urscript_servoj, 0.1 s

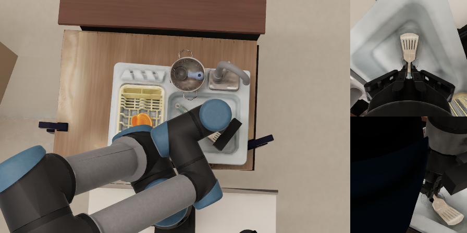R joints -241 -121 157 -125 -84 64, 231 -86 50, 7 8 -99, -82 57 -1, 9. Camera 17 -17 1539, 15 0 -99, 6 -100 1
servoj([-4.1995, -2.1078, 2.7469, -2.1758, -1.4682, 1.1133])
rq_move(228)

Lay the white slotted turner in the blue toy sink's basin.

rq_move(186)
